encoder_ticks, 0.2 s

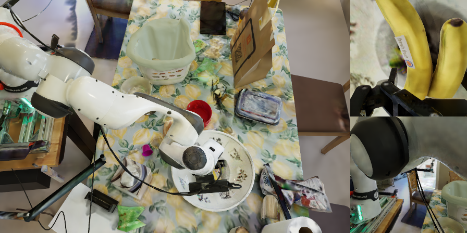R joints -38 76 16 -52 3 135 -126, 732 -351 32, 28 16 -95, -96 3 -28, 88. Camera 558 -634 1072, 4 45 -89, 100 -7 1
1615,2909,2232,1456,2077,3587,614,88

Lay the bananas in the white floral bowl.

1571,2766,2241,1290,2085,3594,611,85
